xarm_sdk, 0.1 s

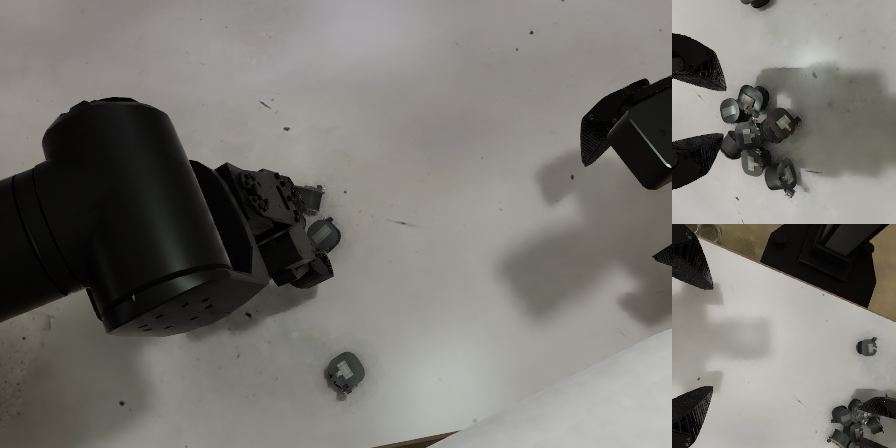R 335 -230 148, -9 24 -97, 94 35 0, 92. L 395 31 57, 21 -30 -93, 96 23 15, 43. Camera 149 51 827, 31 -6 -95, -19 -98 0
right.set_servo_cartesian([335.1, -229.9, 147.5, 179.8, -14.9, 110.3])
right.set_gripper_position(850)
left.set_servo_cartesian([395.0, 30.9, 56.6, 171.0, 19.6, 100.6])
left.set_gripper_position(397)

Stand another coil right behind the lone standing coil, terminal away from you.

right.set_servo_cartesian([335.1, -230.0, 147.5, 179.7, -14.9, 110.3])
left.set_servo_cartesian([398.2, 24.9, 38.5, 171.1, 19.5, 100.6])
left.set_gripper_position(404)
